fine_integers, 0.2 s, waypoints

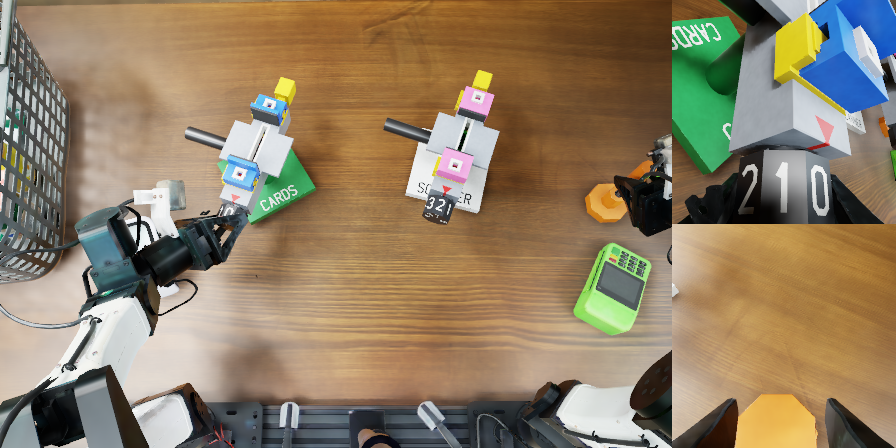R 350 -405 121, 73 24 -64, 36 -93 7, 46. L 294 199 99, 63 -67 -40, -23 -65 73, 40. Camera 30 32 906, 30 1 -95, 0 -100 -1
34987,-40465,12087,-27087,-5566,-12853,4616,29444,19891,9913,20938,1057,8961,3985

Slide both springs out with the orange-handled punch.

34925,-40367,11906,-27066,-5449,-12763,4727,29438,19884,9912,20931,1039,8960,2420
